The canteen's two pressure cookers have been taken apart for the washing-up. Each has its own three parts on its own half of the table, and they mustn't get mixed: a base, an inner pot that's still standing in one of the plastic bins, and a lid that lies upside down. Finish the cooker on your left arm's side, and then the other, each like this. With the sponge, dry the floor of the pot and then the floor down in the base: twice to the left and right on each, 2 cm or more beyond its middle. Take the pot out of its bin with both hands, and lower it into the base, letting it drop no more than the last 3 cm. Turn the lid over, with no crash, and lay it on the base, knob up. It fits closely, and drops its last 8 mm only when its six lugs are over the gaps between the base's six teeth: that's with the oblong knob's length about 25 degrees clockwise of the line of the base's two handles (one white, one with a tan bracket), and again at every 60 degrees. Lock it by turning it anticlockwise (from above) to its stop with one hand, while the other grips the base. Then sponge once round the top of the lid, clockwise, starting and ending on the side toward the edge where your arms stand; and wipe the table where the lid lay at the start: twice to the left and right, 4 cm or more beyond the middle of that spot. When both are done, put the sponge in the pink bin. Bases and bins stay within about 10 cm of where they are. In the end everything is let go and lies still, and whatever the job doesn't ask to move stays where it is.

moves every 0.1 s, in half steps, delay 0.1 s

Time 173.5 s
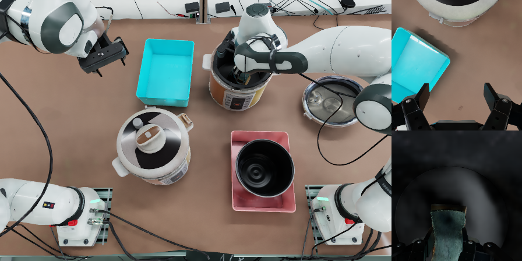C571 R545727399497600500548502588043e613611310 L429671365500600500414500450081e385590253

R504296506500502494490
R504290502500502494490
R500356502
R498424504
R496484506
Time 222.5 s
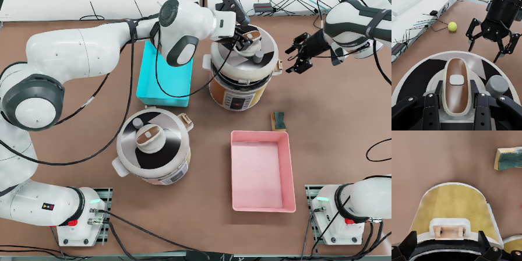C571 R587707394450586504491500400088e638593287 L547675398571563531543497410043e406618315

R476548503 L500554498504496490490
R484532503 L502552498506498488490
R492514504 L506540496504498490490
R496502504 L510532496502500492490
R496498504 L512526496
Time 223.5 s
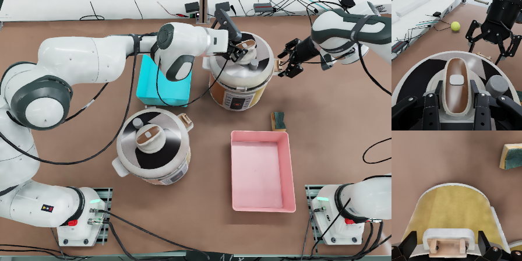C571 R584714395450587505491500400088e636595292 L545686398573559535545497411043e407620316

R504502498500500500460 L514526500
R504502498500500500460 L512520500
R504502498500500500460 L512518498
R506500502500500500460 L512518498
R506500502500500500460 L512518498
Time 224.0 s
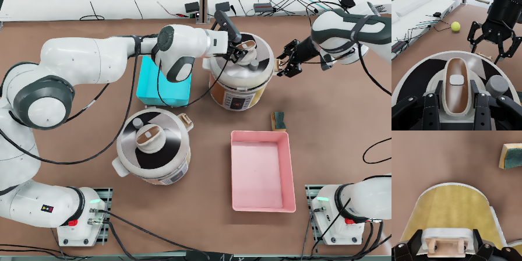C571 R583714395450586504491500400075e636595292 L545687398573558535545497411043e408621316

R506500504500500500460 L512518498
R506500504 L512518498
R506500502 L510516500
R506500502 L506510502
R506500504 L502508504
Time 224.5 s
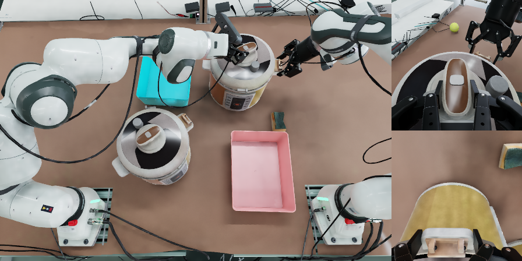C571 R583714395450586504491500400075e636595292 L547688398574557535544497410043e408622317

R506500504 L500506504
R506500502 L500506502
R506500502 L500506500
R506500502 L500506500
R506500502 L500506498
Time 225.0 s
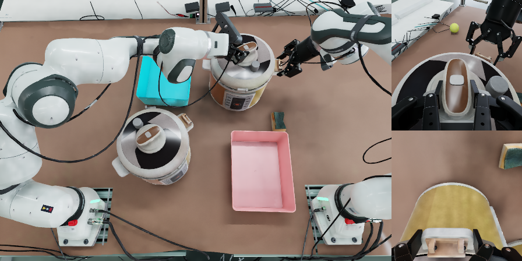C571 R583714395450586504491500400075e636595292 L547688398575557535544497410043e409623317

R506500502 L500506498
R506500502 L500506498
R506500502 L500506498
R506500502 L498506498
R506500502 L498506498
R506500502 L498506498
R506500502 L498506498
R506500502 L498506498
R504498502 L500504498500498500490
R502498500 L502502498500494500490
L500500498500488500490
L498498496500480500490
L496500496502474502490
L492502496502472502490
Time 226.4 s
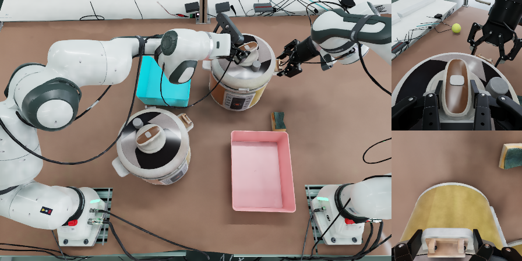C571 R583714395450586504491500400075e636595292 L548688399572557539550496413043e413622314

L492502496502470502490
L490502496502472500490
L492500496500470500490
L492500494500466500490
L494502496500462498490
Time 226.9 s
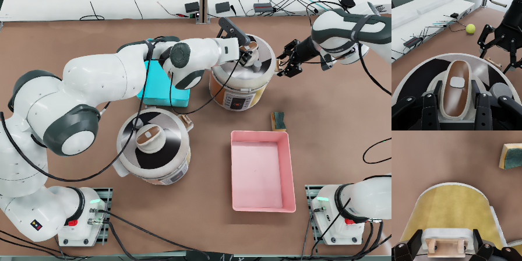C571 R583714395450586504492500400075e636595292 L548689399563557552564498424046e426618299

L496504496500460498490
L496504498500458498490
L496506502500458498490
L496504502500460498490
L496502502500462498490
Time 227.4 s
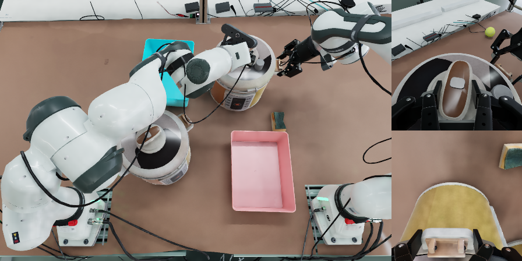C571 R584714395450586504492500400075e636595292 L548689398549558566581498442047e439620282

L496500502500466498490
L496498500502468498490
L494496498502474498490
L494496496500480498490
L494496496500486496490
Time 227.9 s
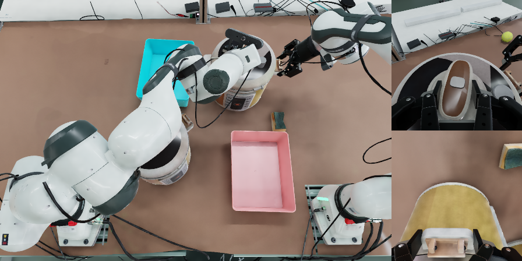C571 R584714395449586504492500400075e636595292 L548689399537557573590499456047e446625273

L494496496500490496490
L494496496500494496490
L494496496498494496490
L494496496498494496490
L494496496498494496490
L494496496498494496490
L494496496498494496490
L494496496498494496490
L494496496498494496490
L494496496498494496490
L494496496498494496490
L494496496498494496490
L496498500498490496490
L496502504498488496490
L494502506498486496490
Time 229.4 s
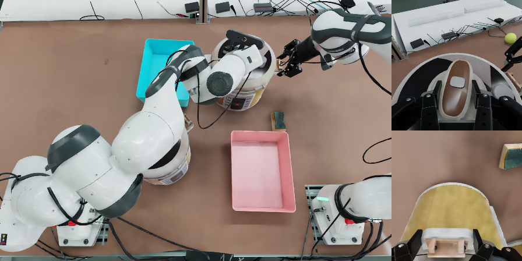C571 R584714395450586504492500400075e636595292 L548689399535557574591499458047e448627271

L492502506500484496490
L490502508500484496490
L488500510500484496490
L488500510500486496490
L490500510500488496490
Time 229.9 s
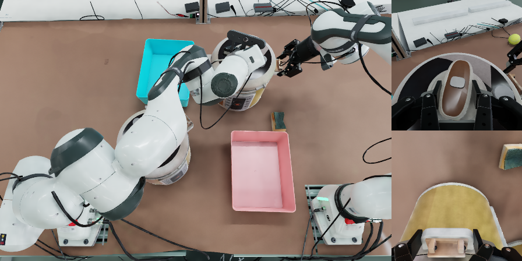C571 R584714395450586504492500400075e636595292 L548689399532557576592499462047e449628270

L490500508500488496490
L490500508500490496490
L490500508500490494490
L490500508498490494490
L490500508498490494490
L490500508498490494490
L490500508498490494490
L490500508498490494490
L490500508498490494490
L490500508498490494490
L490500508498490494490
R500498500500500502514 L490500508498490494522
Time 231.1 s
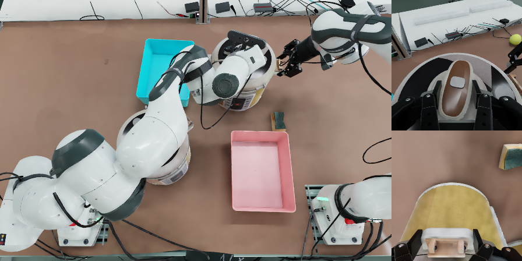C571 R584714395450586504492500400075e636595292 L548689399531557576593500462048e449629269

R500498500500500502513 L490500508498490494522
R500498500500500502513 L490500508498490494522
R498498498500498502509 L490498510500490496519
R486504492500494502500 L486486516504494498505
R480510487500492502500 L481482517
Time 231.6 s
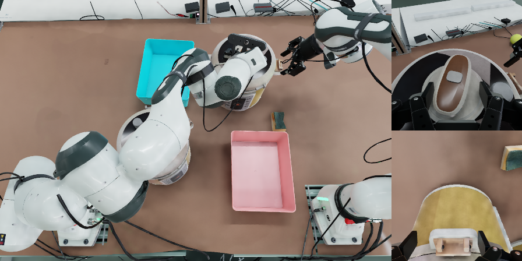C571 R586712397450586506488500401088e637594291 L549691398530558576594497466069e450630269

R480510485500492502500 L484482513
R482510487500492502500 L486482510
R488510492 L492488504
R496508498 L494494500
R498506502 L496500496
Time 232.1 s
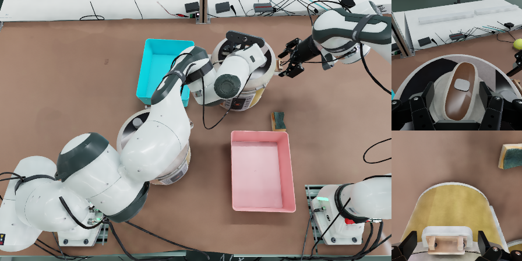C571 R584713394450586504492500400088e637594291 L547689400529556578594497467069e451630268

R500504504 L498500496
R526456503 L485456466
R554408502 L474412437
R554370492512474490500 L444380446480502507500
R549348480529444477500 L413370463458502515500
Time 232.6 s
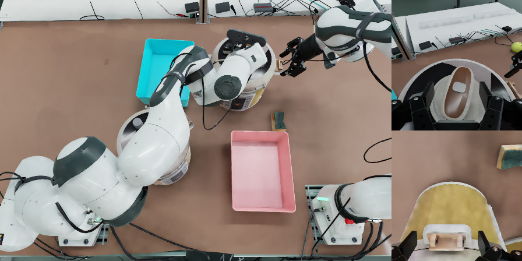C571 R587707395449586503496500400088e637593287 L546680396528555579595498467069e447625267

R532386439537422467500 L366410498443504520500
R519436405541412463500 L337440523441506518500
R516500366537406461500 L327468535444508512506
R519546339535402459500 L327492533446508510506
R523570327531400459500 L333504527448510510508
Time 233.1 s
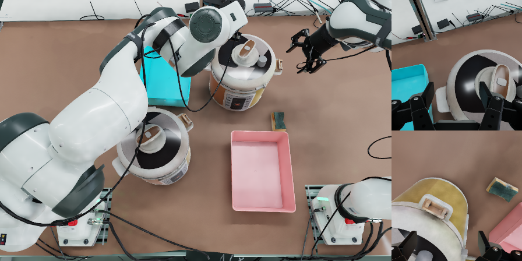C571 R590696379466594498552517416088e638590272 L515669403517581556596501471075e429608274

R527574327531400461500 L339504525450508512500
R529596351529404465500 L343498527452508512500
R528616377527406467500 L345490533454506513500
R526644425521418471500 L345482541454506513500
R521664463515430474500 L344482547456506513500
